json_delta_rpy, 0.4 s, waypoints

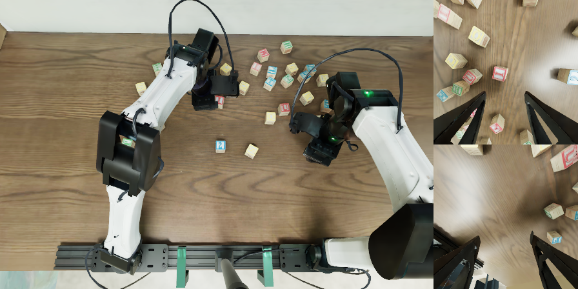R 284 -249 123, -1 -1 -100, 87 -49 0, 79. L 452 37 86, 15 -25 -96, -99 -4 -14, 63. Camera 63 34 787, 32 -2 -95, 0 -100 2

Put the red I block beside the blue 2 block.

{"right": {"position": {"x": -1.8, "y": 0.5, "z": 0.1}, "rotation": {"roll": 0.4, "pitch": 0.3, "yaw": -0.1}, "grip": 0.79}, "left": {"position": {"x": 12.3, "y": -8.7, "z": -12.8}, "rotation": {"roll": 6.8, "pitch": 2.9, "yaw": -11.7}, "grip": 0.61}}
